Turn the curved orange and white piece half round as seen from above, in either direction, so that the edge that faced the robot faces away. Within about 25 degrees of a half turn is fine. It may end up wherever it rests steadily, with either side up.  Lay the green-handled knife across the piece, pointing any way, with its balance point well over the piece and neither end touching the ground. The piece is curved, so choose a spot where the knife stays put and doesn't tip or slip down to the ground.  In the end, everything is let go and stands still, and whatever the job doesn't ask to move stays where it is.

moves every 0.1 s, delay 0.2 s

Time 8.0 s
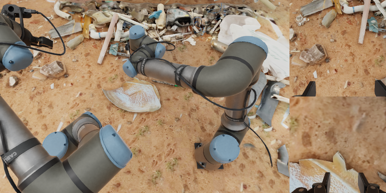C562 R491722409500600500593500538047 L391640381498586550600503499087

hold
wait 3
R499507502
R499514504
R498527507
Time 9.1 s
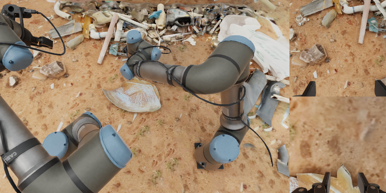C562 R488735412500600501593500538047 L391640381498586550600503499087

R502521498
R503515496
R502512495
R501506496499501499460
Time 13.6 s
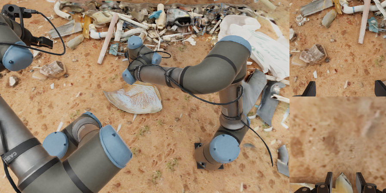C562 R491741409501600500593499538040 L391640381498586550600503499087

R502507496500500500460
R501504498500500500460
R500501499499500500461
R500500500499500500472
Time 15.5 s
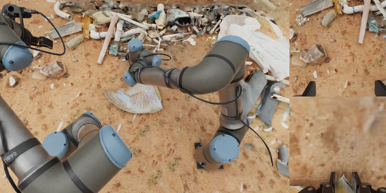C562 R491741408501600499593500538029 L391640381498586550600503499087

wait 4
R500498500
R500495500
R500490499500498500490
R499487498500495500490
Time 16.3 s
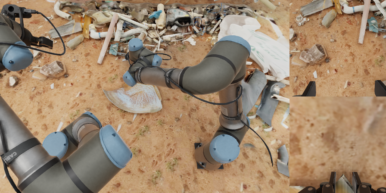C562 R491741408501600499593500538029 L391640381498586550600503499087

R497486492501488500490
R496487488501481500490
R495491481500471500490
R495495477500465500490
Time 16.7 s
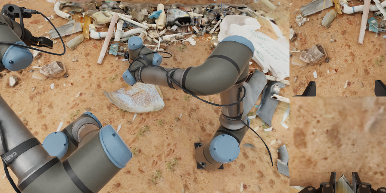C562 R491736405501600500587499550029 L391640381498586550600503499087

R494499472500460500490
R493500471500458500490
R493500471500456500490
R493500471500456500490
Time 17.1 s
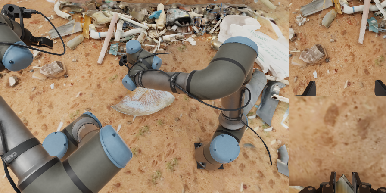C562 R489735396501600500553500585029 L391640381498586550600503499087

R493499471500456500490
R492500471500456500490
R492500471500456500490
R493500471500456500490
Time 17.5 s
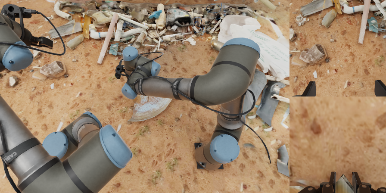C562 R486735385501600500499500600029 L391640381498586550600503499087

R493500470500456500490
R493500470500456500490
R492500471500456500490
R492500471500456500490
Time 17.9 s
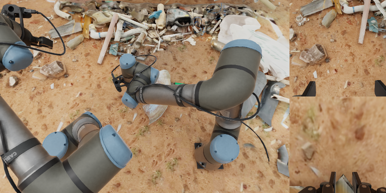C562 R483735373500600500439500579029 L391640381498586550600503499087

R492500471500456500490
R493500470500456500490
R493500471500456500490
R493501471500456501490
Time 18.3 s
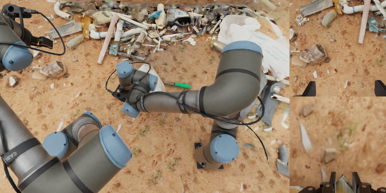C562 R481735363500600500409501541028 L391640381498586550600503499087

R493503473500460501490
R493505474500463500490
R494508479501471500490
R496510484501476500490
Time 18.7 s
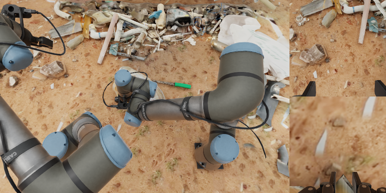C562 R478736352500600500401500484028 L391640381498586550600503499087

R498512491500486500490
R499513494500491500490
R499513497
R500512499
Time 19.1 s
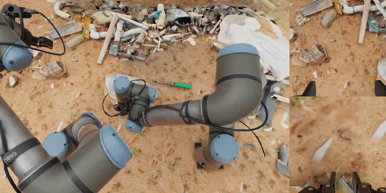C562 R478740349499600500406499466028 L391640381498586550600503499087

R500509500
R501508500
R500505500
R500503500
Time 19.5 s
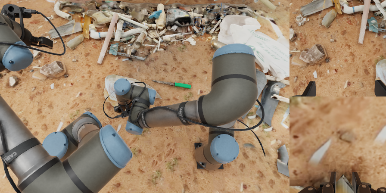C562 R478742348499600500406499466028 L391640381498586550600503499087

hold
hold
R500501500500500499520
R500501500500500499520
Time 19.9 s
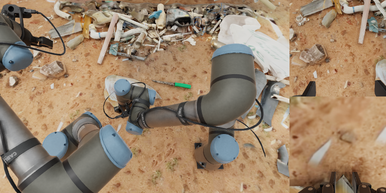C562 R478743348499600500406499466028 L391640381498586550600503499087

R499500500500500500520
R499500500500500500514
R499492500
R500484500
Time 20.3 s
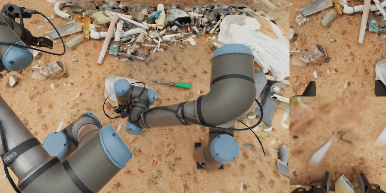C562 R477742349500600500406500466048 L391640381498586550600503499087

R503463502
R506448504
R524444515500495500500
R540451524500490500500
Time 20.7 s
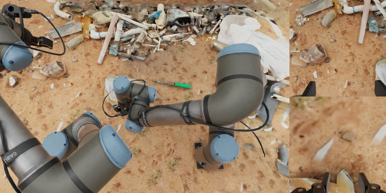C562 R480729350500600500406500465048 L391640381498586550600503499087

R558472534500484500500
R563488537500480501500
R567501540500476500500
R567501540500474500500
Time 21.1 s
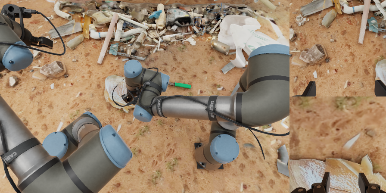C562 R500719362500600500416500446048 L391640381498586550600503499087

R567502539500473500500
R568502539500472500500
R567502539500472500500
R567502540500472500500
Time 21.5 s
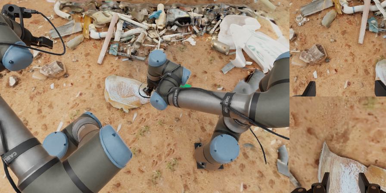C562 R522719375500600500436500423048 L391640381498586550600503499087

R567502540500474500500
R568502540500476500500
R562502536500480500500
R556502534500484500500
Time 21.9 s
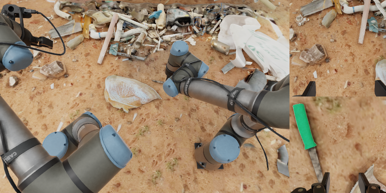C562 R547720389500600500466500406048 L391640381498586550600503499087

R540502524500490500500
R528502517500494500500
R512500508
R505500504
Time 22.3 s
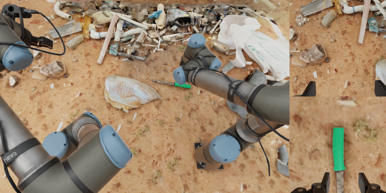C562 R564721399500600500481500402048 L391640381498586550600503499087

hold
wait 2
R499508500
R499516500
R498531500
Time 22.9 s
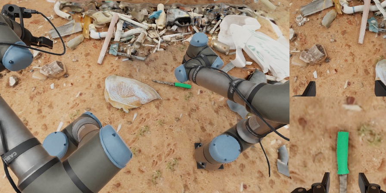C562 R565722400500600500482500402048 L391640381498586550600503499087

R498540499
R498542499
R499536499
R499528500
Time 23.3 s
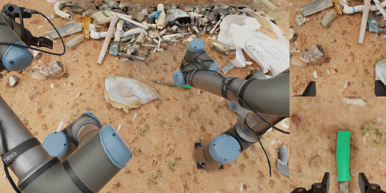C562 R564734400500600500482500402048 L391640381498586550600503499087

R500523499
R500516499
R500513499
R500507500500499500460
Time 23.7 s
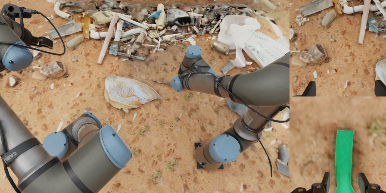C562 R564742400500600500482500402048 L391640381498586550600503499087

R500504500500499500460
R500501499500500500460
R500501499499500500470
R501501499499500500474
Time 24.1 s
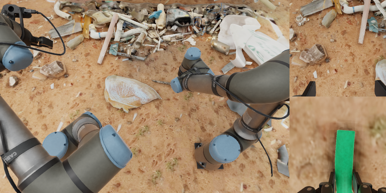C562 R564744400500600500482500402027 L391640381498586550600503499087

R501501499499500500474
R501501500500500500474
R500501500
hold
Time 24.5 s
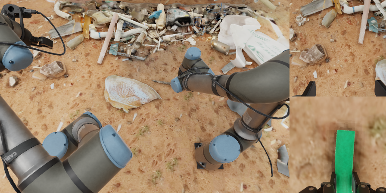C562 R564744400499600500482500402027 L391640381498586550600503499087

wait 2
R500493499
R500485499
R500465500
R499451501
R485440497501495500490
R471440493500490501490
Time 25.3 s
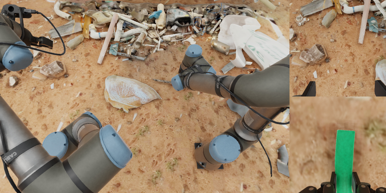C562 R564731399500600499483499401027 L391640381498586550600503499087

R449458487500482502490
R437477484500479502490
R428494480500474502490
R428497481499473502490
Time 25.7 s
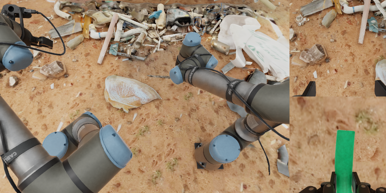C562 R549718395498600499501499400027 L391640381498586550600503499087

R428500480499471503490
R428499481499471503490
R428500480500472503490
R428500481500474502490
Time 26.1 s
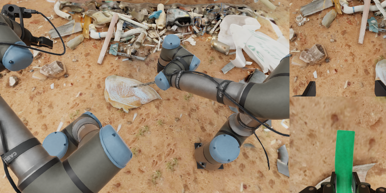C562 R519717387496600497541499409027 L391640381498586550600503499087

R434512481500479501490
R440522484499483501490
R460534489499491501490
R475536494500497501490
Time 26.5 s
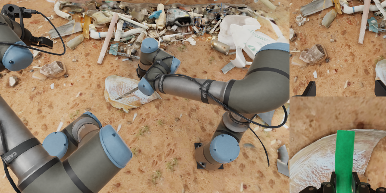C562 R495723381495600495563499422027 L391640381498586550600503499087

R492533497
R496528498
R500520500
R500517500
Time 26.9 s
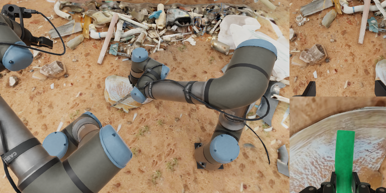C562 R491734380494600495564500423027 L391640381498586550600503499087

R500512500
R500510500
R500505500
R501502500
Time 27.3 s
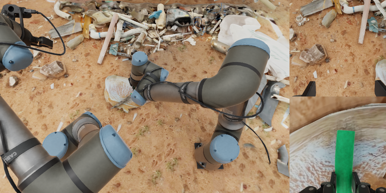C562 R491738380494600495564500423027 L391640381498586550600503499087

hold
hold
R500500500500500500522
R500500500500500500522
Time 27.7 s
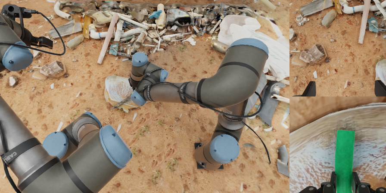C562 R491739380494600495564500423027 L391640381498586550600503499087

R500500500500500500522
R500500500500500500514
R499490499
R498481499
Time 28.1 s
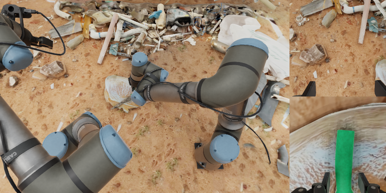C562 R491739380494600495564500423048 L391640381498586550600503499087

R496458497
R494444496
R493432496
R493433496
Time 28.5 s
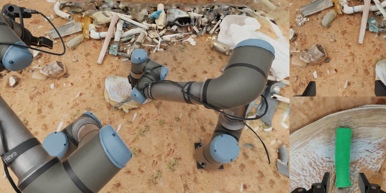C562 R490726379495600495564499423048 L391640381498586550600503499087

R495448497
R496463497
R498483499
R498491499
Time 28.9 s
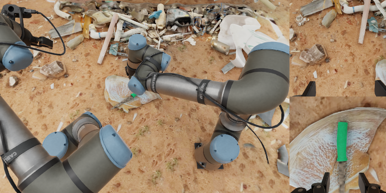C562 R489706377495600495564499423048 L391640381498586550600503499087

hold
hold
hold
hold
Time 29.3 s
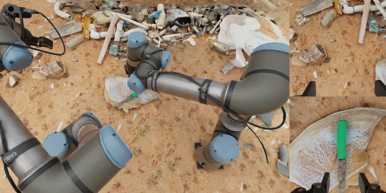C562 R488705377495600495564499423048 L391640381498586550600503499087

hold
hold
hold
hold
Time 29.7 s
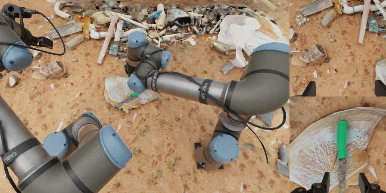C562 R488705377495600495564500423048 L391640381498586550600503499087

hold
hold
hold
hold
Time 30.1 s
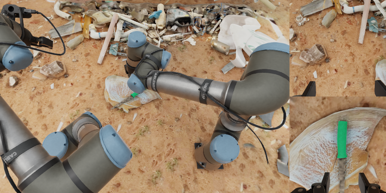C562 R488705377495600495564500423048 L391640381498586550600503499087

hold
hold
hold
hold
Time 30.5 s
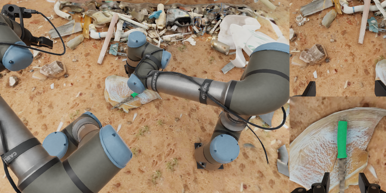C562 R488705377495600495564500423048 L391640381498586550600503499087

done
